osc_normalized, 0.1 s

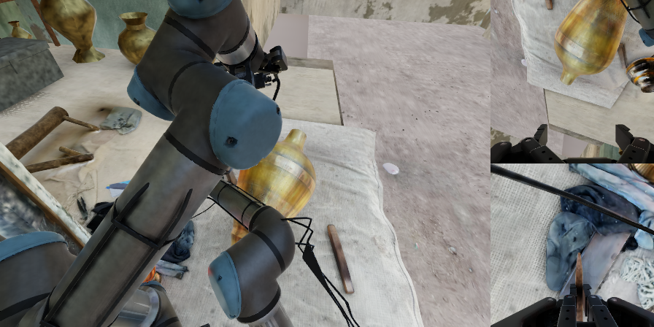R 487 392 67, 0 0 -100, -31 95 0, 11. L 488 64 740, 70 -24 -67, 4 95 -29, 88. Camera -42 60 981, 71 4 -71, 7 -100 1

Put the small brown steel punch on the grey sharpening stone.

[0.000, 0.000, 0.000, 0.000, 0.000, 0.000, 1.00, 0.000, 0.000, 0.000, 0.000, 0.000, 0.000, -1.00]
